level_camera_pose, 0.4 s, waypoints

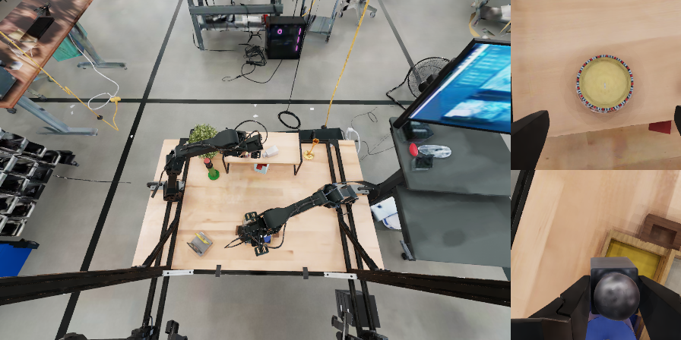R -22 922 86, -34 93 -17, -30 7 95, 28. L -62 788 464, 8 87 49, 99 -1 -15, 79. Camera 1037, 0 91 42, 100 0 0
R494731272466593483470507595028 L485697366508587549599499485079

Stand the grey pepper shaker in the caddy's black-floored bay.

R499725269465590475472515595017 L485697366508587549599499485080
